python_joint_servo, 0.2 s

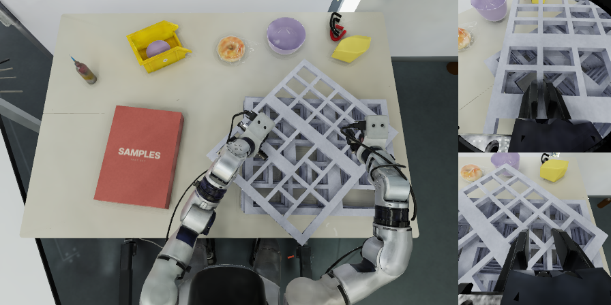R joints -66 -78 36 25 79 52 6, 406 -326 161, 77 3 -63, 3 -100 0, 34. L joints -79 -6 -9 29 -8 76 -14, 413 -89 119, 55 -52 -65, -68 -73 1, 8. Camera 149 2 880, 26 1 -97, 1 -100 -1
right.servo_j([-1.146, -1.367, 0.631, 0.440, 1.377, 0.916, 0.108])
right.gripper.move(0.034)
left.servo_j([-1.380, -0.106, -0.162, 0.498, -0.132, 1.322, -0.238])
left.gripper.move(0.008)

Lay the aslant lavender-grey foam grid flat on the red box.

right.gripper.move(0.035)
left.servo_j([-1.347, 0.009, -0.170, 0.426, -0.146, 1.331, -0.311])
left.gripper.move(0.000)
